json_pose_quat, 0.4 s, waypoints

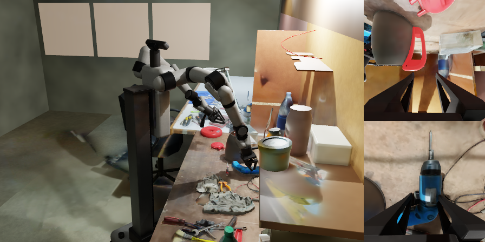R 251 -549 32, 27 -16 -95, -54 -84 -1, 53. L 350 -238 188, 57 -59 -57, 71 70 0, 48. Base. Camera -1035 -1509 868, 60 72 -34, 77 -64 0
{"right": {"position": [0.251, -0.549, 0.032], "rotation": [0.040, 0.948, -0.276, 0.153], "gripper": 0.053}, "left": {"position": [0.350, -0.238, 0.188], "rotation": [0.426, 0.342, 0.818, -0.181], "gripper": 0.048}, "base": [0.000, 0.000, 0.000]}

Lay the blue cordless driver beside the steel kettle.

{"right": {"position": [0.253, -0.553, 0.032], "rotation": [0.040, 0.948, -0.275, 0.153], "gripper": 0.076}, "left": {"rotation": [0.428, 0.344, 0.814, -0.187], "gripper": 0.050}}
